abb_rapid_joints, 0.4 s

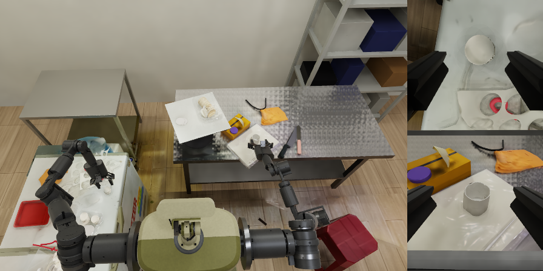R joints -74 61 77 -90 13 41 22, 686 -417 139, 87 -3 -49, -3 -100 0, 77. L joints -139 -53 147 -51 113 -85 -22, 442 522 75, -19 -6 -98, -26 96 0, 61. Camera -172 -39 1461, 57 -2 -82, -3 -100 0
T_ROB_R: MoveAbsJ [-73.8,60.8,76.6,-90.3,12.9,41.4,21.5], vmax, fine, tool0;
T_ROB_R: g_MoveTo 76.7;
T_ROB_L: MoveAbsJ [-139.3,-52.7,146.9,-50.8,113.4,-84.9,-22.0], vmax, fine, tool0;
T_ROB_L: g_MoveTo 60.9;

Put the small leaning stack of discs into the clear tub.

T_ROB_R: g_MoveTo 77.6;
T_ROB_L: MoveAbsJ [-134.4,-52.3,144.6,-51.2,115.1,-81.5,-20.5], vmax, fine, tool0;
T_ROB_L: g_MoveTo 62.5;
